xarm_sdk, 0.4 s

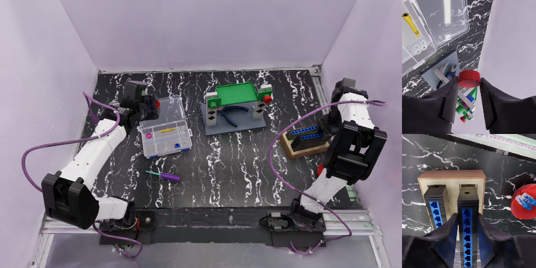R 308 -444 98, 4 -28 -96, -97 -25 3, 27. L 366 201 225, 71 2 -70, 69 10 71, 30. Camera -186 13 939, 51 2 -86, 1 -100 -2
right.set_servo_cartesian([307.6, -444.2, 98.4, 178.3, -16.6, -75.2])
right.set_gripper_position(268)
left.set_servo_cartesian([366.1, 200.6, 224.8, 134.5, 3.2, 95.0])
left.set_gripper_position(299)

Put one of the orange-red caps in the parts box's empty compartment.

right.set_servo_cartesian([307.4, -444.4, 98.2, 178.4, -16.6, -74.8])
right.set_gripper_position(141)
left.set_servo_cartesian([346.6, 242.6, 190.0, 152.4, 2.6, 94.5])
left.set_gripper_position(179)
